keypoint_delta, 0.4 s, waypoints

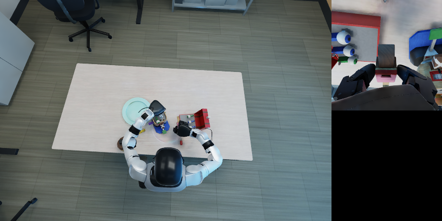R 114 1018 228, -12 79 60, -98 0 -20, 34, tips -10 61 131, -11 101 129, -47 41 57. L -34 940 299, 2 100 3, 84 -3 54, 8, tips 1 77 120, 0 92 126, 45 46 56. Camera 1132, 1 95 32, 100 -1 0

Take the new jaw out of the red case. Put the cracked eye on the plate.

R428501431430499488499499492t500500500i500500500 L402503517500496529529500525i500500500
